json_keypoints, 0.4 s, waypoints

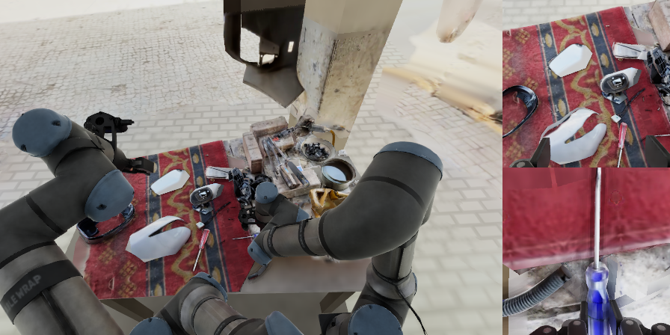R 394 -41 17, 0 0 -100, 100 8 0, 22. L 374 335 474, 46 -1 -89, -1 -100 1, 87. Camera -73 33 1000, 65 -3 -76, -5 -100 0
{"right": {"points": [394.0, -40.3, 136.9, 372.7, -42.4, 17.0, 414.9, -38.9, 16.9]}, "left": {"points": [319.1, 336.5, 580.1, 373.7, 281.5, 474.1, 375.1, 388.4, 473.2]}}

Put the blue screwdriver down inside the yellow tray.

{"right": {"points": [393.4, -39.8, 176.1, 383.2, -41.0, 56.1, 403.1, -39.3, 56.0]}}
